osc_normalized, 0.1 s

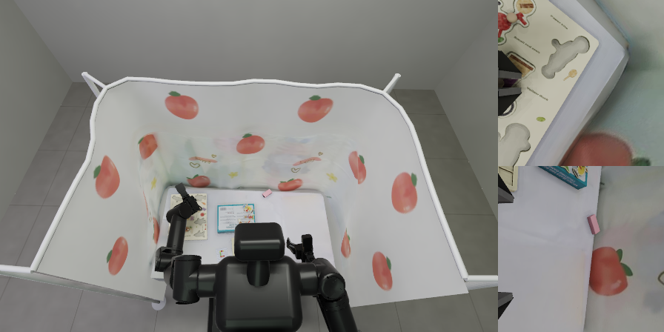R 251 -229 146, 80 12 -59, 14 -99 -1, 86. L 496 380 27, 40 27 -88, 56 -83 0, 10. Camera -112 40 1499, 51 -2 -86, -1 -100 1

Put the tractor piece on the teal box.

[0.000, 0.000, 0.000, 0.000, 0.000, 0.000, -0.61, -0.005, 0.002, 0.006, 0.000, 0.000, 0.000, 0.91]
